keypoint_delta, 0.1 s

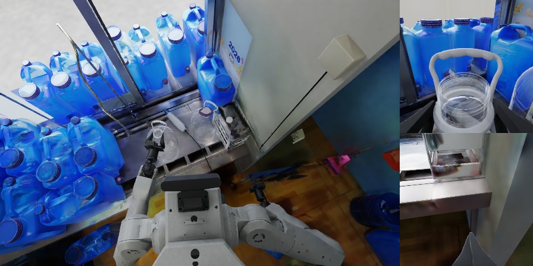R 358 1437 195, -22 28 93, 97 0 23, 0. L -257 1123 403, 14 5 99, 99 -1 -14, 59. Camera 1518, -1 94 35, 100 1 0

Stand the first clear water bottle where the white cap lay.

R500500500 L532497509449499510531497495
